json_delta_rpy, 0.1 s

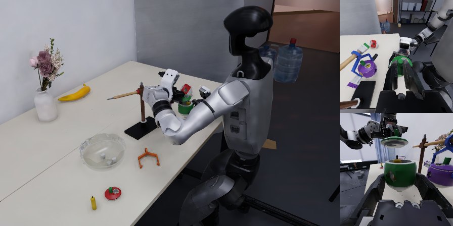R 228 -5 105, 43 88 17, 90 -44 -1, 60. L 232 21 192, -13 -93 -35, -99 13 4, 10. Camera -264 889 718, 46 -72 -52, -84 -54 0

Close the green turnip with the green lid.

{"right": {"grip": 0.53}, "left": {"position": {"x": 0.5, "y": -2.8, "z": -1.2}, "rotation": {"roll": 0.4, "pitch": -0.2, "yaw": -0.5}, "grip": 0.00}}
